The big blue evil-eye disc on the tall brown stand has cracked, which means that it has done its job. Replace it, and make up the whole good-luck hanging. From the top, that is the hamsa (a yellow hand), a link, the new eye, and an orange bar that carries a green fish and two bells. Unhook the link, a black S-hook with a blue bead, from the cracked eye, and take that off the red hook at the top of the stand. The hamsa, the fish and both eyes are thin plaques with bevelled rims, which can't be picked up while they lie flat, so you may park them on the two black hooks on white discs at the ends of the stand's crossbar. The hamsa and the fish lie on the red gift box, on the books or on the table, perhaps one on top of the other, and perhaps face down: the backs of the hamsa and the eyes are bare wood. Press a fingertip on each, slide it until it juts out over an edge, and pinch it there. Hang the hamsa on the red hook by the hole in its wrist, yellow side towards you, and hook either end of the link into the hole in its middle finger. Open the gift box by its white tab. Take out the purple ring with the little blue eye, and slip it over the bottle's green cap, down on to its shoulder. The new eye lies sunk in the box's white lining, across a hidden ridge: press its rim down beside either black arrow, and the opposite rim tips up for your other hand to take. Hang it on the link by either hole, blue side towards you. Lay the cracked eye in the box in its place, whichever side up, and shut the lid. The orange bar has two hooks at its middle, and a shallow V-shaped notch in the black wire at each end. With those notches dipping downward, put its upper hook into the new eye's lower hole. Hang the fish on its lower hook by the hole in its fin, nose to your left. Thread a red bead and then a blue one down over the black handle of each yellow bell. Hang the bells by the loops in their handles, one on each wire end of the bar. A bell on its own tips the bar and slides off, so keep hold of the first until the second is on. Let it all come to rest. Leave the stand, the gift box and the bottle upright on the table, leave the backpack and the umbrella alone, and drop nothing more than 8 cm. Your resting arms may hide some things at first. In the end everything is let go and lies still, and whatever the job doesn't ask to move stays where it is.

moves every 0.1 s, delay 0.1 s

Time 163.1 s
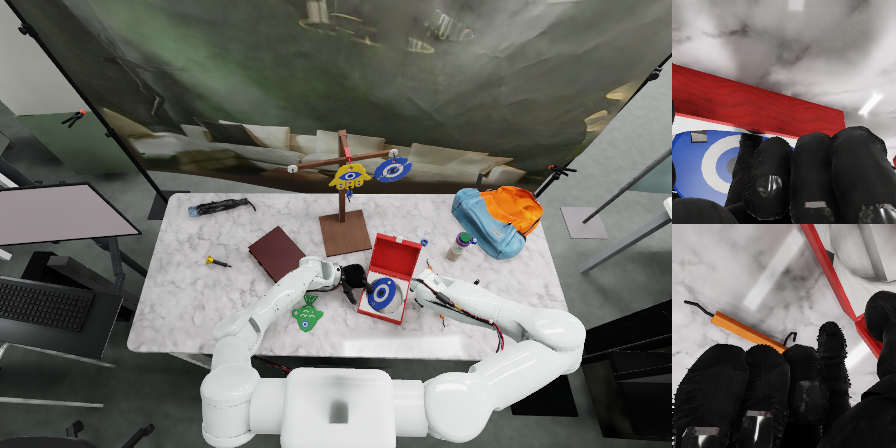C560 R561792350434574514425435491024e613696292 L514815354515584447578522558057e424750302

R473508492493513505500
R472509491493513505500
R475508492494511505500e482494523
R477507493494509504500e483493521
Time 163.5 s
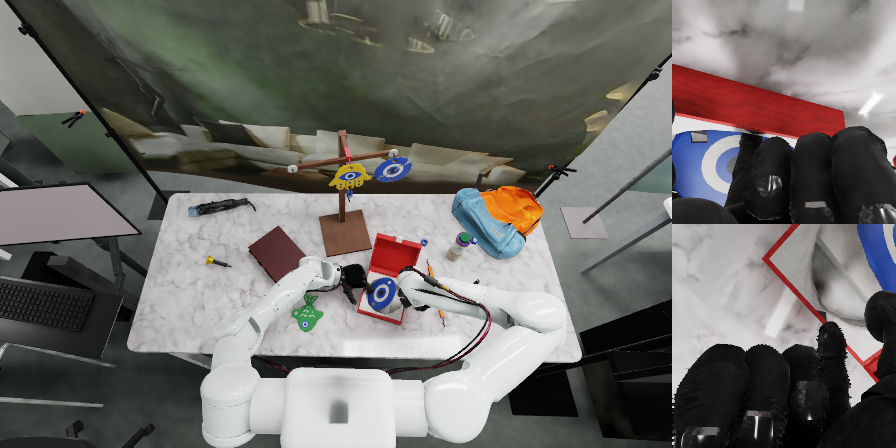C560 R550795345432570519431429513024e607695301 L514815354515584447578522558057e424750302

R487504497496506502500
R491502500499504501500
R496501501
R497500501
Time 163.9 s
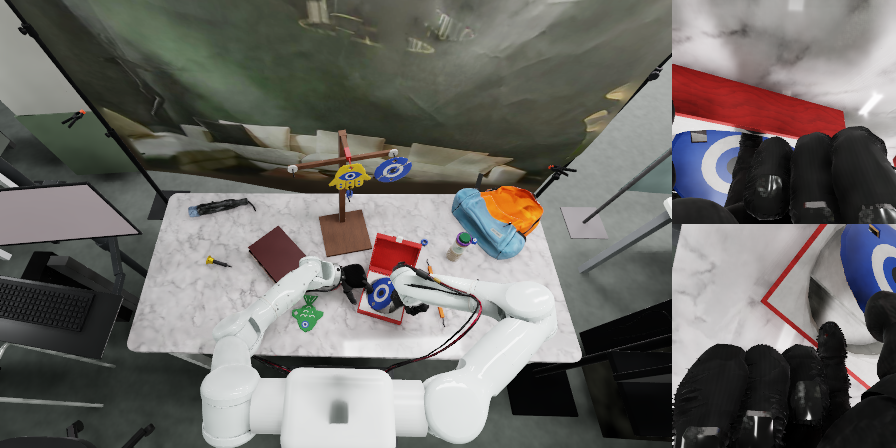C560 R547797344432570521433428520024e604694305 L514815354515584447578522558057e424750302

R499499502
R499499502
R499499502
R499499502
R499499502
hold
R494505503
R489510505
R489510503
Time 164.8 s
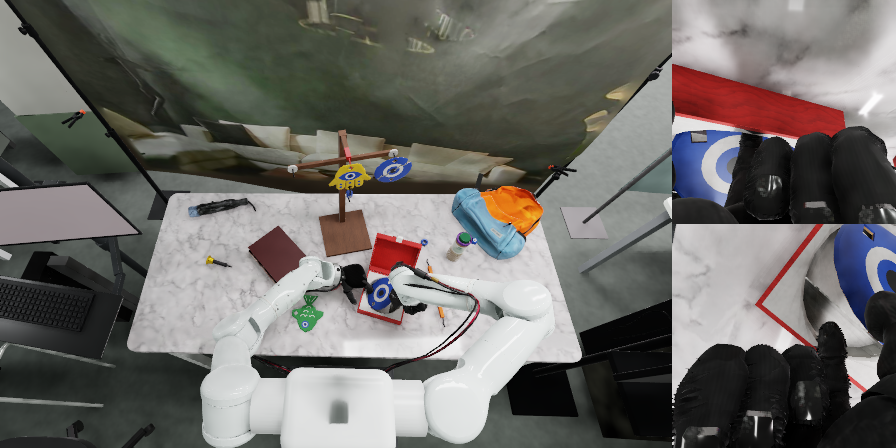C560 R545798346432570521433428520024e602695307 L514815354515584447578522558057e424750302

R492509502
R493508502
R494507501500501500500e491498508
R496504501e493496506
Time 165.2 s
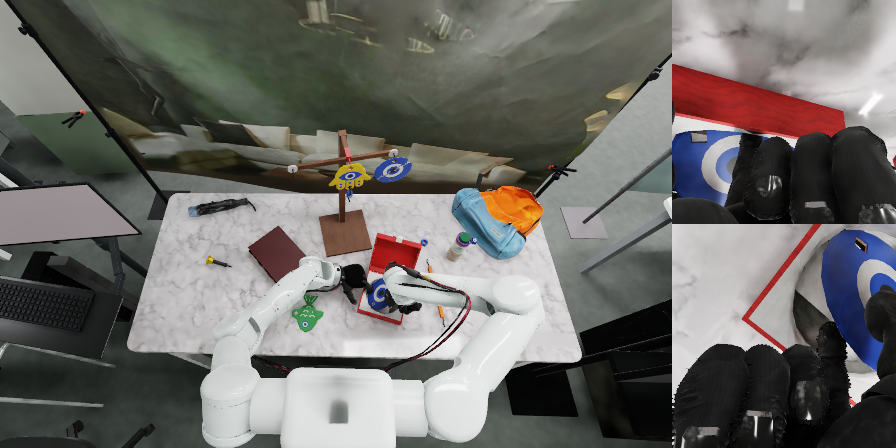C560 R541801346431569522434428520024e599697310 L514815354515584447578522558057e424750302

R498503501
R497504502
R495506501
R495506500
